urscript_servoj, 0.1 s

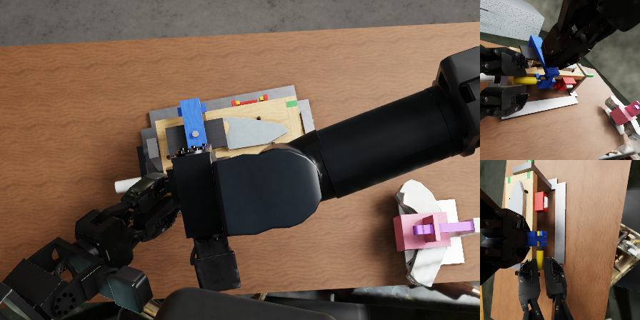R joints 82 -159 -77 -127 19 11 81, 322 48 393, 25 3 -97, -13 99 0, 0. L joints 40 65 -5 -148 -18 17 -17, 304 103 347, 56 -64 -52, -73 -10 -68, 15. Camera 163 0 1266, 20 -1 -98, -6 -100 0
servoj([1.4269, -2.7677, -1.3381, -2.2113, 0.3337, 0.1878, 1.4061]) # right
rq_move(255) # right
servoj([0.7009, 1.1290, -0.0898, -2.5866, -0.3154, 0.3001, -0.2947]) # left
rq_move(208) # left

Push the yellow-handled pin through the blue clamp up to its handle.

servoj([1.4312, -2.7663, -1.3332, -2.2091, 0.3362, 0.1880, 1.4027]) # right
servoj([0.6662, 1.1195, -0.1292, -2.5919, -0.3282, 0.3189, -0.3050]) # left
rq_move(223) # left
